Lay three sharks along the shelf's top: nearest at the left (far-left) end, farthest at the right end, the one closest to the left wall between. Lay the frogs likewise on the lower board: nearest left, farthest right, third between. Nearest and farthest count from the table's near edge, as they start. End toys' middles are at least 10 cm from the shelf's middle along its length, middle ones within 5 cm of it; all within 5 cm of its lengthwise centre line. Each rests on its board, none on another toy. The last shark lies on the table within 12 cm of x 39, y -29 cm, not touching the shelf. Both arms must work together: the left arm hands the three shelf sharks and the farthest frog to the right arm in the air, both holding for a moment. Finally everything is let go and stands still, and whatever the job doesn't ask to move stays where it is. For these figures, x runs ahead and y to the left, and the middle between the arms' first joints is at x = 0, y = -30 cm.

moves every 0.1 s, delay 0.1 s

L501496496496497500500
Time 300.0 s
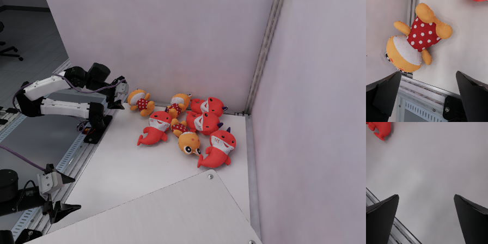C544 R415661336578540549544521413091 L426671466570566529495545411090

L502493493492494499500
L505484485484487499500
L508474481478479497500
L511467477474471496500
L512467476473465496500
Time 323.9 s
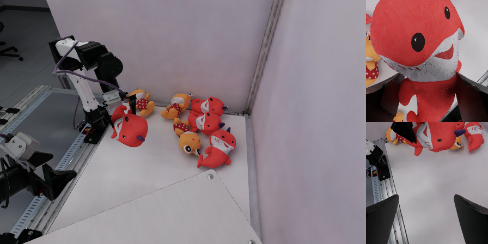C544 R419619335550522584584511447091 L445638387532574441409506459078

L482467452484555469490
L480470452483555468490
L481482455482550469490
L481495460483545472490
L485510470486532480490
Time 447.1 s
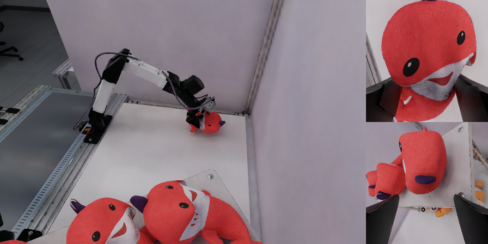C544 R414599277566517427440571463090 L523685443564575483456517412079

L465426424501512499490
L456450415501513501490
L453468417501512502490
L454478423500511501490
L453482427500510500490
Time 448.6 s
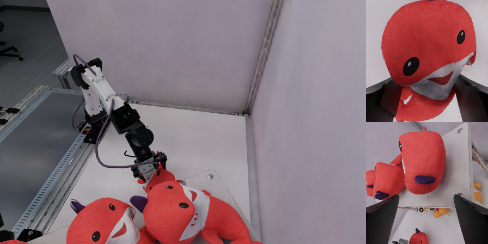C544 R414599277566517427439569461090 L472685361541577452413516453078

L512513489494496493490
L511509490495496494490
L510505491495497495490
L506508494497497497490
L504507497498497498490
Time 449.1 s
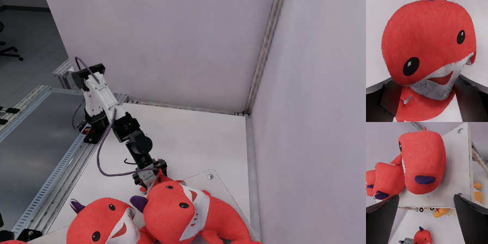C544 R414599277566517427439569461090 L474691358545573448415518451078

L501507499500497499490
L500506500
L500505501501497500490
L499505501501497501490
L499505501501497501490
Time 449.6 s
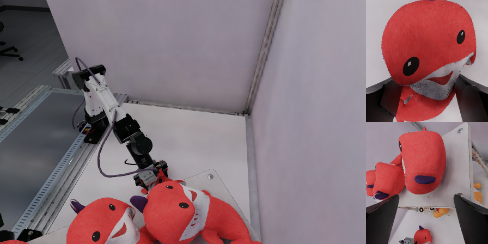C544 R414599277566517427439569461090 L475692357547571447415519451078

L499505501501497501490
L499505501501497501490
L499505501501497501490
L499505501501497501490
L499505501
L499505502
L499505503
L498504503
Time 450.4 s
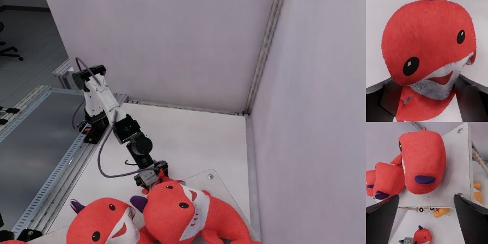C544 R414599277566517427439569461090 L475692357548570448416519448078

L498504503
L498505503
L498504503
L498504503
L498504503
L498505503
L498505502
L498504502
L498504502
L498504503
L498504503
L498504503502500501514
L498504502502500501514
L498504502502500501514
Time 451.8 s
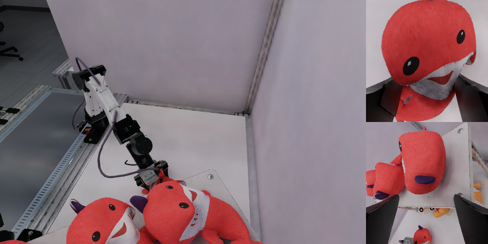C544 R414599277566517427439569461090 L476692357548570448417519448083

L497504503
L496493501
L495485500
L492467498
L489450496
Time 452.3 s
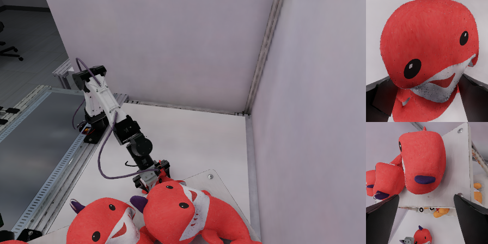C544 R414599277566517427439569461090 L475693357548571449417519448091

L480430499
L474411503497501498500
L468413514495501496500
L464427524494501496500
L466453527496500497500
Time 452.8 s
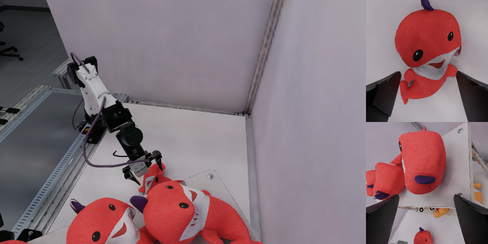C544 R414599277566517427439569461090 L467675359546574451416519449091

L469476528
L480488517
L489489508
L496485502497501498500
L498483500496501497500
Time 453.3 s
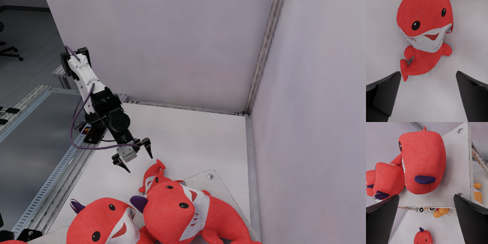C544 R414599277566517427439569461090 L459671366546574452416519448091

L498482500496501497500
L498482500496501497500
L498481499496501497500
L498481499496501497500
L498481499496501497500
L498481499496501497500
L498481499496501497500
L499482499496501497500
L499486498497501498500
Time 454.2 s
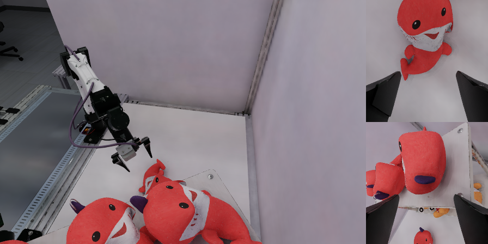C544 R414599277566517427439569461090 L458669367547574451417519448091

L500492498
L501497498
L501497498
L501497497
L501497497
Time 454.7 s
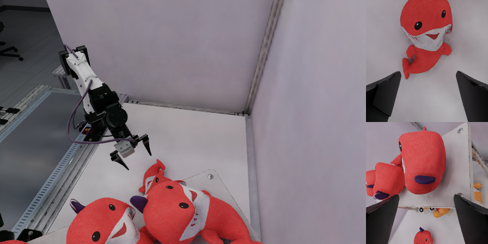C544 R414599277566517427439569461090 L458667367547573450417519448091

L501497497
L501497497
L501497497
L501497497
L501497497
L501497497
L501497497
L501497497
L501498498
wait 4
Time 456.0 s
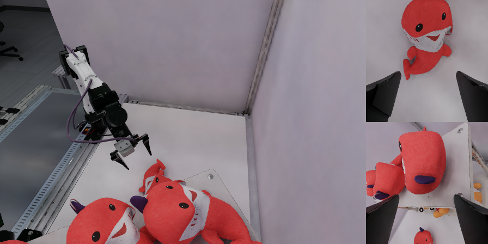C544 R414599277566517427439569461090 L458666367548572450417519448091

hold
hold
hold
hold
hold
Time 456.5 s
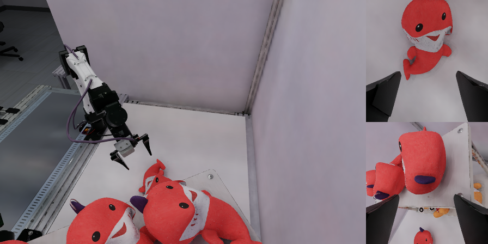C544 R414599277566517427439569461090 L458666367548572450417519448091

done
